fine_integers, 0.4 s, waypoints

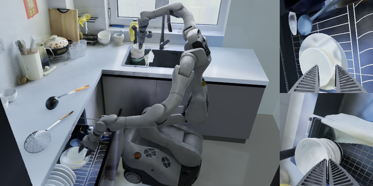R 365 -604 71, 20 -39 -90, -43 79 -44, 2. L 437 517 -195, 49 3 -87, -87 1 -49, 42. Base. Camera -247 1573 1109, 22 -79 -56, -96 -27 0
36464,-60428,7052,-7273,28712,-6660,236,43727,51675,-19543,-19192,19253,-4705,4150,0,0,0

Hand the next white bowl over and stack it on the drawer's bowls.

36374,-60438,7033,-7256,28735,-6678,0,41305,51687,-13947,-19188,19128,-4782,4244,-17,-1,0
